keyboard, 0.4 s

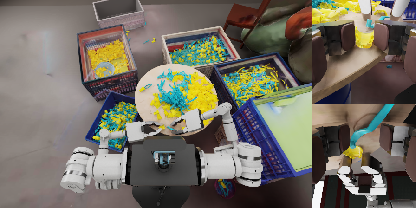R 128 1335 457, -68 74 -4, 5 -1 -100, 51. L 22 1334 467, 96 16 24, 24 0 -97, 28. Camera 1354, -1 89 46, 100 1 0

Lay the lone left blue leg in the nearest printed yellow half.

R> d1 w4 x7 L> x1
